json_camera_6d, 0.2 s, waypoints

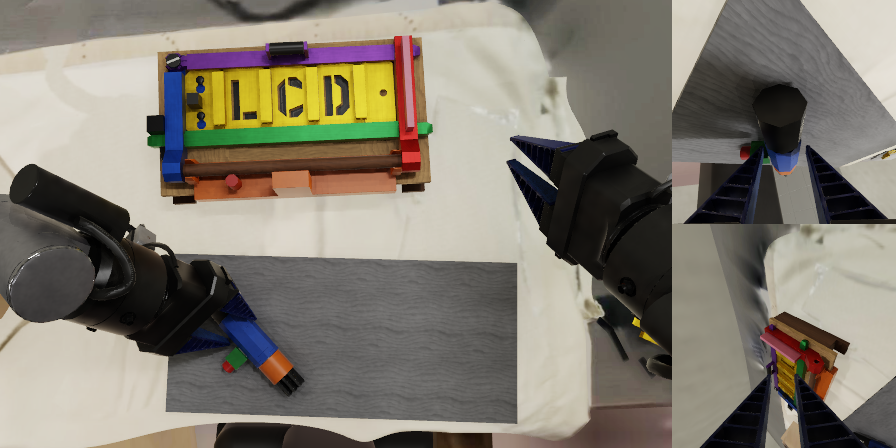R 179 -69 585, -33 -58 74, 5 77 63, 25. L -120 123 718, 48 32 82, 71 -69 -14, 44. Camera 749, 3 -10 -100
{"right": {"position": [0.179, -0.069, 0.585], "rotation": [0.943, -0.246, 0.223, 0.053, 0.774, 0.631], "gripper": 0.025}, "left": {"position": [-0.120, 0.123, 0.718], "rotation": [-0.517, -0.649, 0.558, 0.711, -0.689, -0.142], "gripper": 0.044}}

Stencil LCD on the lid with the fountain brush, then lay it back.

{"right": {"position": [0.179, -0.069, 0.585], "rotation": [0.943, -0.248, 0.223, 0.054, 0.773, 0.632], "gripper": 0.026}, "left": {"position": [-0.119, 0.124, 0.723], "rotation": [-0.517, -0.651, 0.556, 0.714, -0.687, -0.140], "gripper": 0.040}}
